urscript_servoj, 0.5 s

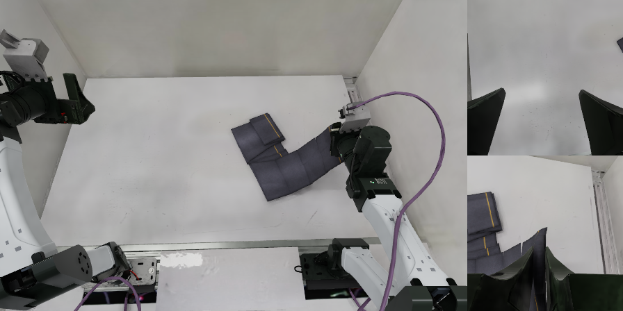R joints -1 51 33 3 -3 -9, 334 -313 216, 96 2 -28, 6 -99 14, 11. L joints 22 73 96 -59 30 14, 316 354 375, 84 -17 -52, -16 -99 7, 86. Camera -107 2 856, 50 -3 -87, -3 -100 1
servoj([-0.0239, 0.8933, 0.5692, 0.0580, -0.0508, -0.1584]) # right
rq_move(221) # right
servoj([0.3905, 1.2728, 1.6798, -1.0303, 0.5286, 0.2480]) # left
rq_move(2) # left

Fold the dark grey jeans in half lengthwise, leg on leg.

servoj([0.3004, 0.9147, 0.7608, -0.1361, 0.2999, -0.1108]) # right
rq_move(255) # right
servoj([0.5569, 1.4717, 1.9536, -1.1792, 0.6912, 0.4611]) # left
